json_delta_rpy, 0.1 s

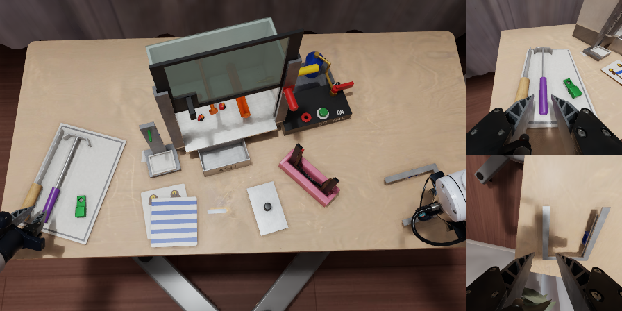R 330 -464 77, 6 -25 -96, 97 23 0, 36. L 379 441 50, 70 -24 -68, -33 -94 0, 31. Camera 174 7 990, 32 -2 -95, -5 -100 0

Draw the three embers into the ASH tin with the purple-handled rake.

{"left": {"position": {"x": 4.1, "y": -1.4, "z": -7.9}, "grip": 0.39}}
